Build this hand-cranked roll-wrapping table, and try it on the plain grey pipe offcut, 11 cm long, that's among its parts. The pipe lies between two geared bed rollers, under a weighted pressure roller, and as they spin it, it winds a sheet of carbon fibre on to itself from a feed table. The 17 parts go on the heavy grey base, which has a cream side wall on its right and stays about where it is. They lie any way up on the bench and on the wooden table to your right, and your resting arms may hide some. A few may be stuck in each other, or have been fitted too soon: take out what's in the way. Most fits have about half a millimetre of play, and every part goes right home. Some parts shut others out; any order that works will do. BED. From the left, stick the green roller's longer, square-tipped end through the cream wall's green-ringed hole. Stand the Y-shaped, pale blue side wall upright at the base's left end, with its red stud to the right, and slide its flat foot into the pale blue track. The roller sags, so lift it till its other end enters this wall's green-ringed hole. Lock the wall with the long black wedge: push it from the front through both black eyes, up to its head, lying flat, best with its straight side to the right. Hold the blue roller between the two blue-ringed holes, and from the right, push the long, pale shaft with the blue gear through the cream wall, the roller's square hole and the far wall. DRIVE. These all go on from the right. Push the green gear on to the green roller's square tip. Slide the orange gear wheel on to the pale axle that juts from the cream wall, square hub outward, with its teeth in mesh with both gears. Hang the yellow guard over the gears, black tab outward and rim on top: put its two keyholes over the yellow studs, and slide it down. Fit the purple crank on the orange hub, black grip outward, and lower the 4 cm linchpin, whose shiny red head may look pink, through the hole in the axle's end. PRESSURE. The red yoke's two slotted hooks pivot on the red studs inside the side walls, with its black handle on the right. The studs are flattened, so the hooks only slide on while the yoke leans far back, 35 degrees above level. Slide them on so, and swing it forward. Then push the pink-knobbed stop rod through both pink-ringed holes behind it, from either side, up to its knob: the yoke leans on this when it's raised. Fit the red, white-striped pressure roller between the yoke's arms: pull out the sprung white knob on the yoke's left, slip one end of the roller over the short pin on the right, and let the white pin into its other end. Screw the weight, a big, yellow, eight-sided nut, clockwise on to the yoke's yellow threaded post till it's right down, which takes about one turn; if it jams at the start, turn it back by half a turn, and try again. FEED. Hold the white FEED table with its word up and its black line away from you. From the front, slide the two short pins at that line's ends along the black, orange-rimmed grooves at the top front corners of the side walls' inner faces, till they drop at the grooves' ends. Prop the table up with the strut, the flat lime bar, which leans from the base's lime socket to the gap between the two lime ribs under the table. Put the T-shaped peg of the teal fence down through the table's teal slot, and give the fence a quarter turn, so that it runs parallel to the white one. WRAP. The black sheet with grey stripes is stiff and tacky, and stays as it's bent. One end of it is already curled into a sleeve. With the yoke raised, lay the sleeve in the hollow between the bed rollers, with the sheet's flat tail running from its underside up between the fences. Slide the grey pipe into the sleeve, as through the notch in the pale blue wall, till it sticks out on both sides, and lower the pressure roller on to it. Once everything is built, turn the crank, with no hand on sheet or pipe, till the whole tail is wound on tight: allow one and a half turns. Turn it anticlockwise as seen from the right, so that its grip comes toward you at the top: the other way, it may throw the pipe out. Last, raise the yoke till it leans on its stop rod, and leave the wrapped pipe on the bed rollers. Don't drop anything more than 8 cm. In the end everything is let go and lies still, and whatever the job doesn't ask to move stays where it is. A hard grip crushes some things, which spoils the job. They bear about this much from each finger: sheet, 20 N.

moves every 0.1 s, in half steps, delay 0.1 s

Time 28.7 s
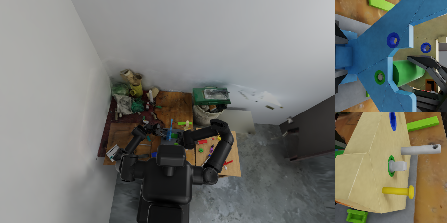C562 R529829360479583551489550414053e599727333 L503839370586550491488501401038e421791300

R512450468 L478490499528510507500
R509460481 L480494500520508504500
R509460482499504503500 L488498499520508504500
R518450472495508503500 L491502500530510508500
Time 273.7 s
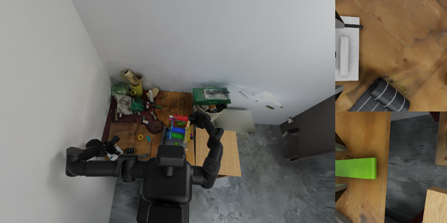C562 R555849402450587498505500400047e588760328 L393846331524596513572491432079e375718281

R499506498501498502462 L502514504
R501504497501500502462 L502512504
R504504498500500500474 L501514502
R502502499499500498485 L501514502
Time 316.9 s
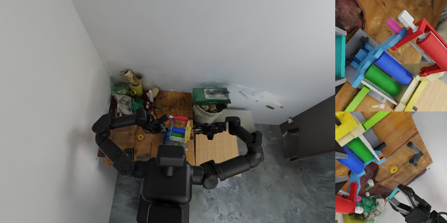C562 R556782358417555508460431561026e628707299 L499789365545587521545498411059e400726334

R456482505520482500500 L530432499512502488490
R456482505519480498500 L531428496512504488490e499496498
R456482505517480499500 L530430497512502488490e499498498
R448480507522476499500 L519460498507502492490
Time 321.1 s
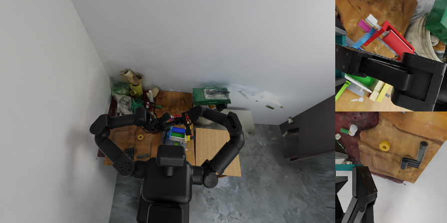C562 R505773364418557492447420472014e604701326 L506774364553580528543502410059e400724334

R498502501500500500486
R499500498500500500492
R500500500500500500492
R500500500500500500492
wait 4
L500500500500500500514
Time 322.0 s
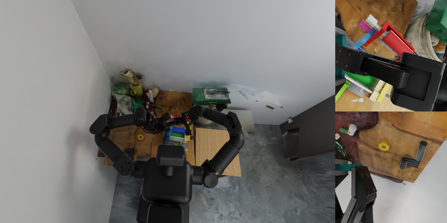C562 R505773365418557492447420472008e604701326 L506774364553580528543503410059e400724334

L501500502500500500513
L499500503500500500510
hold
L488484497
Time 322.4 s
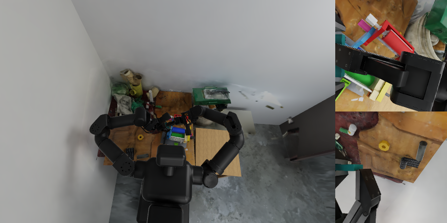C562 R505773365418557492447420472009e604701326 L506774364553580527543502410071e399723333

L477468493
L472458491
L473458490
L485476496
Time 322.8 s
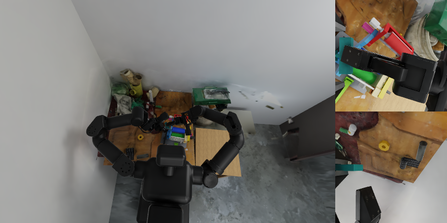C562 R505773365418557492447420472009e604701326 L501767361553580527543502410071e397721330

L494492501
hold
hold
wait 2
R507518492506488495492 L501520497508508488460
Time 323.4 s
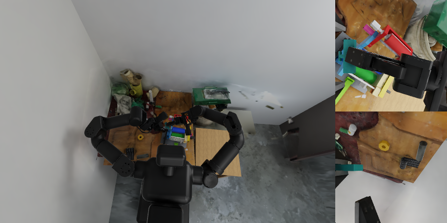C562 R505773365418557492447420472009e603701326 L501766361553580528543502410071e394722327

R516534486513474490492 L502542495515514475460
R517542483514470487492 L499558483513516472460
R517542485516470486492 L501558478511518471460
R517540483516470486492 L499558478509516472471
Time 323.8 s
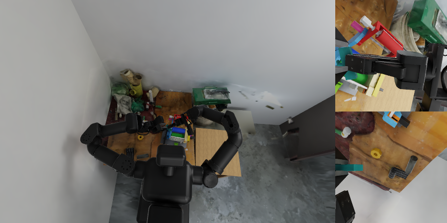C562 R509781361426565483448429452009e600701328 L502773361572563530533507406012e386730316

R517540483514470487492 L499556478509516472488
R517540483514470487492 L500568476513518476500
R518542483514470487492 L498580477515518480500
R514534483510474489492 L497588475512516492500
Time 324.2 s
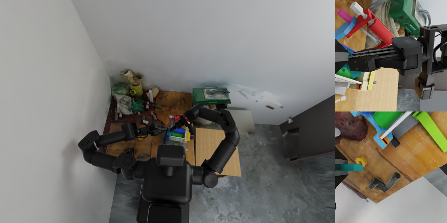C562 R514790359438575476454441434009e596701331 L503784358586543525521515403000e382737307

R510530484508480490492 L494588478512512503500
R511528486509480491492 L501578479514512502500
R507518490506488495492 L500554487507506501500
R507518490505488496492 L501554488507508501500e508532498
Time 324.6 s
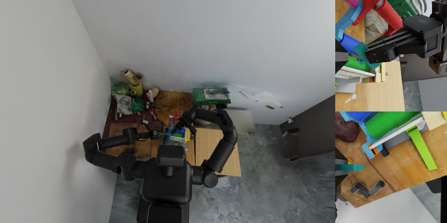C562 R516794356446580473460448425009e594701332 L502798354588543522513524404000e383743306

R511526490507482492492 L503562488513512500500e512540501
R513530485508480490492 L501578484513512499500
R508518488504488494492 L499552489506508499500
R507518490505488496492 L498554490504510498500
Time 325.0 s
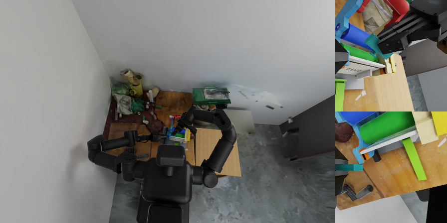C562 R518799354453584471466453418009e592701333 L503810352590540519505533406000e386750308

R512524492509484491492 L502562490508518494500
R511526486507482492492 L500578487506518495500
R508518490506486495492 L498556492504510498500
R507516492505490496492 L498546492501510497500
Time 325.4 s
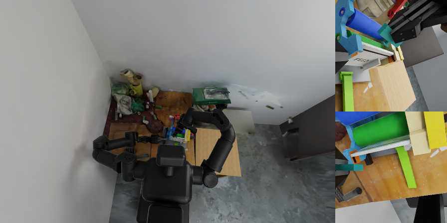C562 R520803353460587472474460412009e590701334 L503821350593536511496538408000e390757310

R507516492504490494492 L501540493502512495500
R506514493504490494492 L499544494503510497500
R506512495503492497492 L499534494504508498500
R505510497503494497492 L499528494502506499500
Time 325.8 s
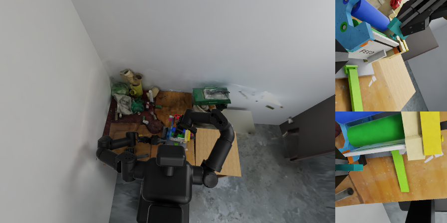C562 R521806352465589472479464409009e589701334 L503827349595532505491541409000e394762312

R505508496 L500522496499504498500e514522498
R502508495502496499492 L500520496499504498500e512520497
R504508498502496499492 L502516499502504499500
R505506497501496497492 L502514499
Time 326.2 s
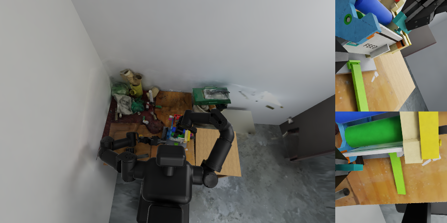C562 R521807352467590473481465408009e588701334 L503831348595531502488541410000e397765313

R505506496 L502512499502502499500
R503506497501496497492 L501512497501504497500
R504506498 L500510500
R501502497 L500508500
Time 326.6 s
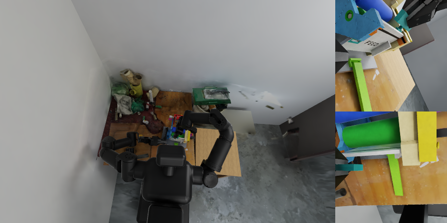C562 R522808351468591473482466408009e588701335 L503833348595530500487542410000e398766313

hold
hold
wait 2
R502510504
R503516507
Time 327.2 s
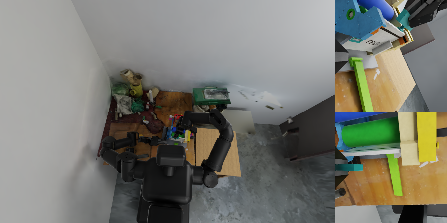C562 R522808352469591473482466408009e588701335 L504833348595530500487542410000e399767313

R504520509
R504520509498498501492
R503512505
R501506506
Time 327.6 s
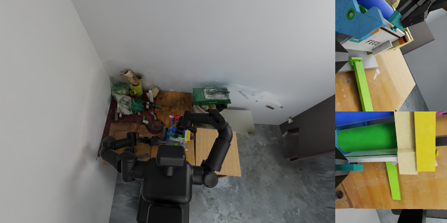C562 R523811353469591472483466408009e587703336 L504833348595530500487542410000e399767313

R501502511
R502502510
R502502508e507512501
R501502506e507514501
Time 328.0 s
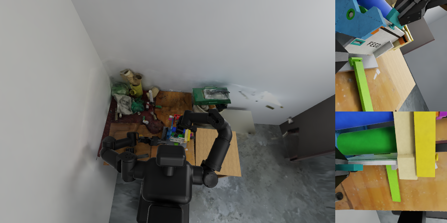C562 R523812355469591472484466407009e587704336 L504833348595530500487542410000e399767313

R499502507
R500500509
R502500510
R502500510
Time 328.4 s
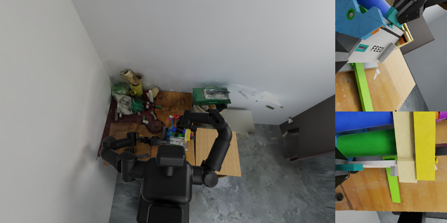C562 R523812356469591471483465408009e587705336 L504833348595530500487542410000e399767313

R501502511
R500502509
R500502504
hold
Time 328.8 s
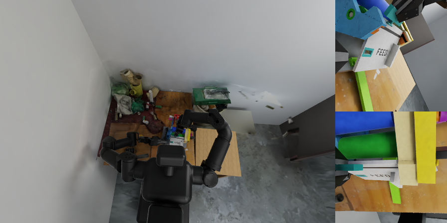C562 R523812357469591471483465408009e587706336 L504833348595530500487542410000e399767313

hold
hold
hold
hold
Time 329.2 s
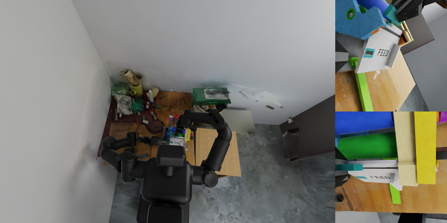C562 R523812357469591471484465408009e587706336 L504833348595530500487542410000e399767313

hold
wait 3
L516506501
L533512500
L540514501
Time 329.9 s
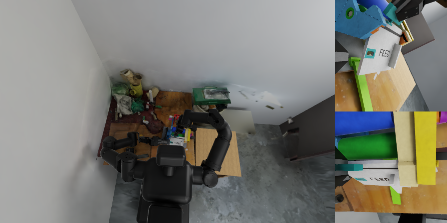C562 R523812357469591472483465408009e587706336 L507834348595530500487542410000e400768314

L534514502501502502500
L523510502
L521508501
L518508501
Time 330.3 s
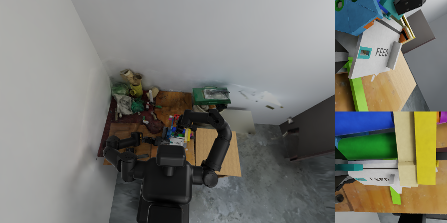C562 R523812357469591472483465408009e587706336 L513836348595531499485542411000e404771316

L516506501
L512508501
L512508501
L509506500
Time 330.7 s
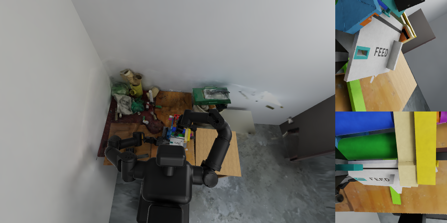C562 R523812357469591472483465408009e587706336 L516838348595531499485542411000e406772317

L506500495
L505494491
L503494492
hold
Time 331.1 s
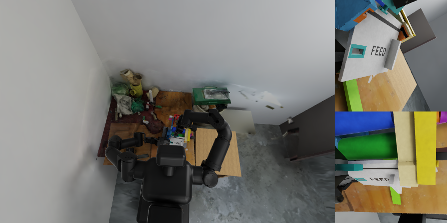C562 R523812357469591472483465408009e587706336 L517837347595531499485542411000e406772317

hold
hold
R499480498 L495490489489496496500
R498460496 L494480477476494491500
R485456483 L494480468469494490500
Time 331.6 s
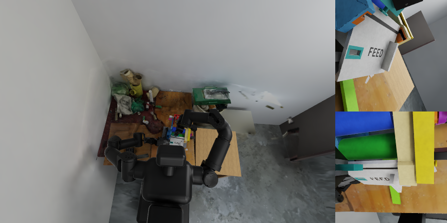C562 R524809357469591472483466408009e587704336 L516835346596528499489535407000e405772315

R474466468 L496478467471494489500
R470478459 L495472469471494489500
R468482460 L494468474468494488500
R470492459 L496464478467494487500
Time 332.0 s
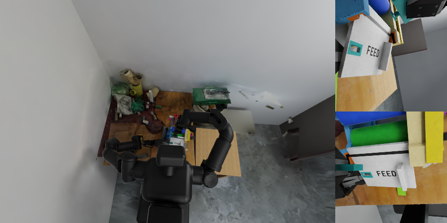C562 R519804351469591473482466408009e587700335 L515829341598520499496514401000e402771312

R473498462500498500492 L498462477467492487500
R483500473 L500476485481496493500
R492508482 L503482488482492495500
R496518486 L507476492475482494500
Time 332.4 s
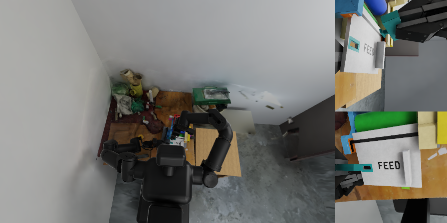C562 R515804348469591474483467407009e586700335 L515824338599513502503497400000e399770309

R497514488 L506484489482488495500
R499506489 L507484490485490496500
R498502492 L505484497482484495500
R498500492e507512501 L505484491482486495500e490504478
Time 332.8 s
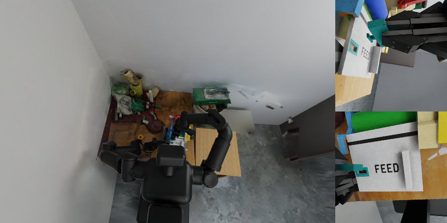C562 R515806347469591473483467407009e586702336 L516820337599511512513483402000e397770307

R498500492e507512501 L503492492490492498500e494504483
R494498492 L504488498493492499500
R497500495 L504488500492492497500
L504486498489492496500
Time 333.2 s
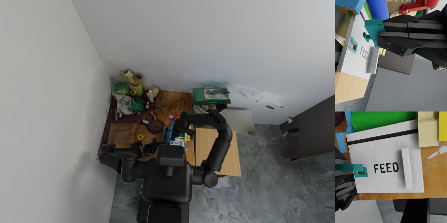C562 R515806346469591473483466407009e586703336 L517819336598511517519476405000e396770304

L504488498489490496500
L504488498489490496500
L504492498492494497500
L502496499
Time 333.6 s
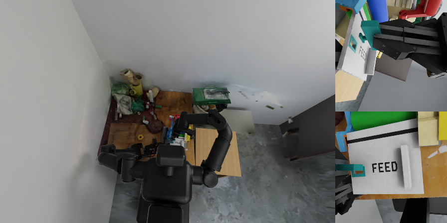C562 R515806346469591472483466407009e586703336 L518817335597510522524469408000e395770303

hold
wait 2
L499498503
L498498505
L497498508
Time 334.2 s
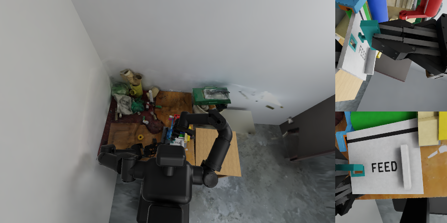C562 R515806346469591472483466407009e586703336 L518817336597510522524468408000e395770303

L497500508
L496500511
L496500511
L497500508
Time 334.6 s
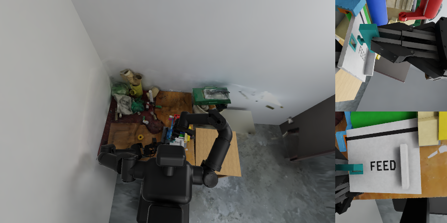C562 R515806346469591472483466407009e586703336 L517816337597510522524468408000e395770303

L497502503
L497502503
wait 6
R500502500496500502492
R500506500495500503492
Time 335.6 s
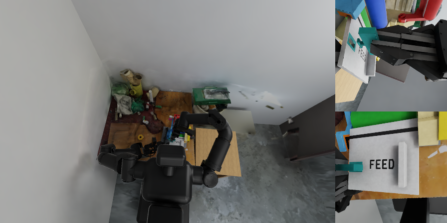C562 R515806345469591471484465408009e586703336 L517817337597510522524468408000e395770303

R498510501495502503492
R499512498495500503492
R501510497
R501506497
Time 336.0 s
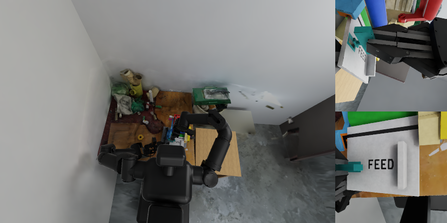C562 R515808346467589469484462409009e586705336 L517817337597510522524468408000e395770303

R501504497
R499504498
R498506496
R498506496e505514502
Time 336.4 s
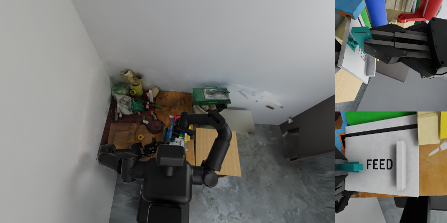C562 R515809345467589469484463409009e587706337 L517817337597510522524468408000e395770303

R500508496e505514502
R498508496
R498508496
R498510496
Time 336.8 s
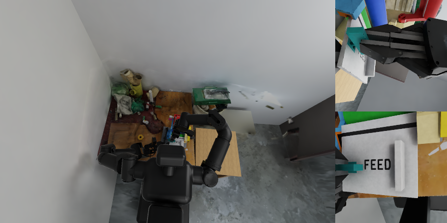C562 R515810345467589469484462409009e587708337 L517817337597510522524468408000e395770303

R500508496
R501504497
hold
hold
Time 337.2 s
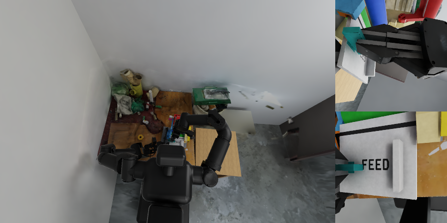C562 R515811345467589469484462409009e587708337 L517817337597510522524468408000e395770303

R499500498497516495492
R500500500498530490492
R500500500497534488492
R500500500496534486492
R501500502498534486492
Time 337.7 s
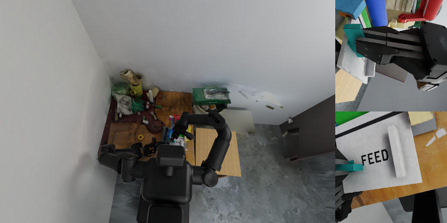C562 R514811345468591475459463417009e587708337 L517817337597510522524468408000e395770303

R501502502498534486492
R503502501496534486492
R503502501496534486492
R503502501498534486492
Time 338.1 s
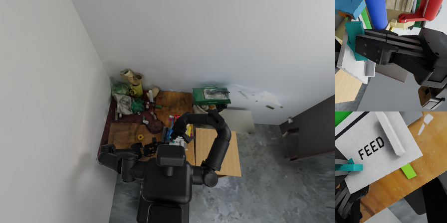C562 R515811345472594481435467432009e586707337 L517817337597510522524468408000e395770303

R503502501498534486492
R503502501498534486492
R503502501498534486492
R503500501498534486492
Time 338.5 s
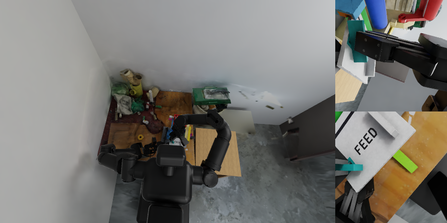C562 R515811345478596486416474452009e586705337 L517817337597510522524468408000e395770303

R504500500498534486492e506504499
R503502501498534486492e508506498
R500502500497536488492
R500500500496534486492
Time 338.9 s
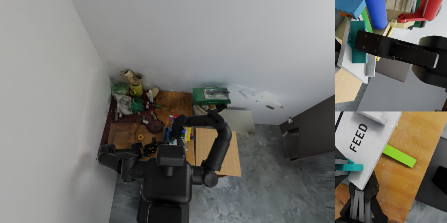C562 R515811345485598489404483477009e586705336 L517817337597510522524468408000e395770303

R502500499498534486492
R500500500498534486492
R502500499498534486492e503506501
R502500499499534487492e503510501
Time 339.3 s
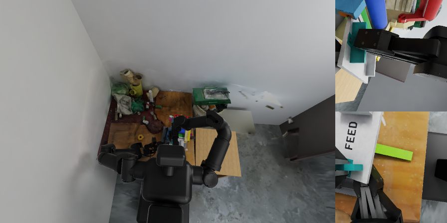C562 R516811345494599490400494502009e586705337 L517817337597510522524468408000e395770303

R497500499497536488492
R497500499499520494492
hold
hold
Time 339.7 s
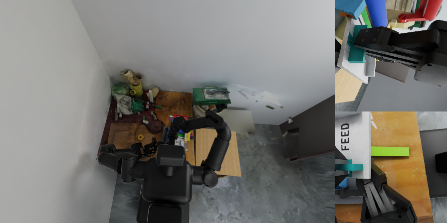C562 R516811345497599490402499518009e585706337 L517817337597510522524468408000e395770303

hold
hold
R499498503494500501492
R500496504487500501492
R502496508486500502492
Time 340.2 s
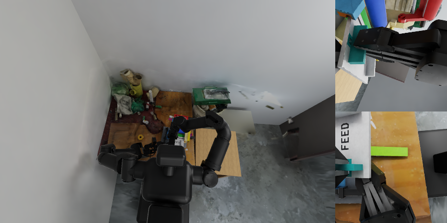C562 R516811345497599485402499518009e585706337 L517817337597510522524468408000e395770303

R502496508486500502492
R502498508486502502492 L478500495
R499498507486502502492e508532503 L456500490
R499496507486502502492e508532503 L445504486
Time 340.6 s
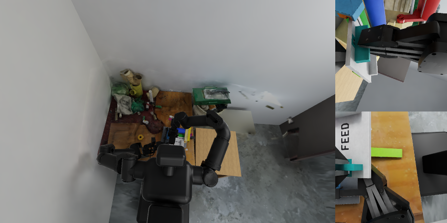C562 R516810346496597475401500517009e586710338 L513816337597509522524469408000e393768302

R499496507485502505492 L445504481
R499498507491500504492 L457506484509500509500
L469512486519500518500
L490512492524500519500
